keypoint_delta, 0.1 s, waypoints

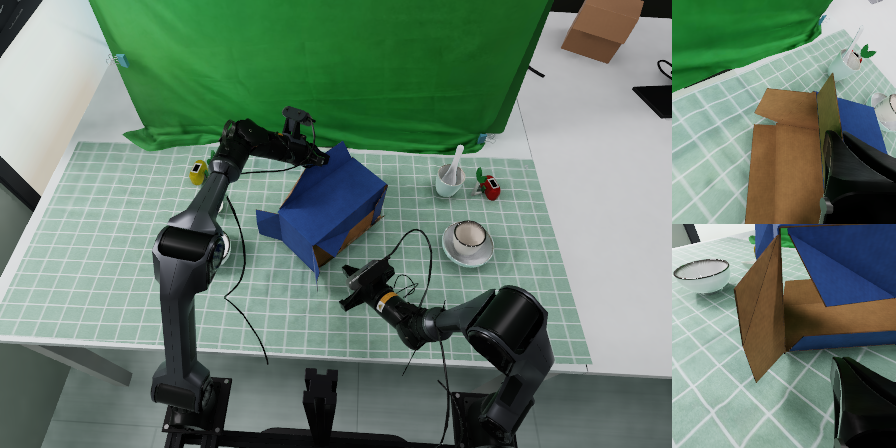R 51 873 404, -58 40 71, 78 0 63, 0. L -11 746 634, 71 63 31, 63 -39 -67, 3. Camera 938, 2 85 52, 100 -3 0

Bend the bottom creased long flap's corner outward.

R489491488495487501495487501 L502501498498501503504497497
